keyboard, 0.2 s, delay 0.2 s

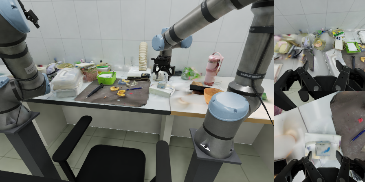R 181 382 849, 0 100 0, -89 0 46, 78. L -656 61 927, 6 87 49, 99 3 -17, 88. Camera 484, 0 49 87, 100 0 0

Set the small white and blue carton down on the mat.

R> f8 x1
